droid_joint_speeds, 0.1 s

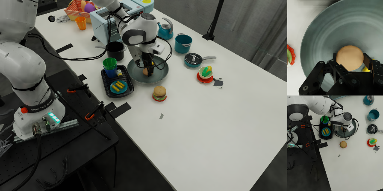R joints 20 37 -22 -121 27 153 -1, 564 -40 23, 0 -2 -100, 34 94 -2, 64. Camera 44 -638 791, 39 48 -78, 78 -63 0

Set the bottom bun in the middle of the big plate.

[0.00, 0.00, 0.01, 0.00, 0.00, 0.00, 0.01, 0.73]
